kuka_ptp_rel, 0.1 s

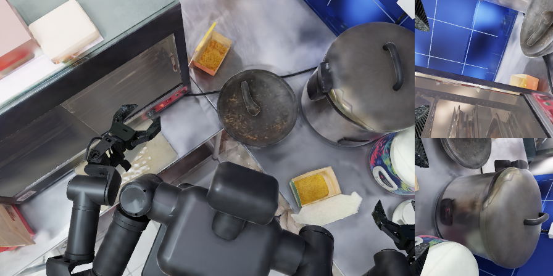R joints 21 -23 -71 -152 6 74 95, 269 -456 416, 78 26 -57, 34 -94 3, 95. L joints 68 5 67 -159 -112 -29 24, 275 351 398, 94 -21 -28, 15 96 -21, 94. Camera 7 49 1428, 22 9 -97, 36 -93 0

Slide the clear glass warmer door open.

L: PTP_REL {A1 0.23, A2 3.94, A3 -3.63, A4 0.26, A5 -1.66, A6 2.06, A7 -4.55}
L: GRIP(81.6)
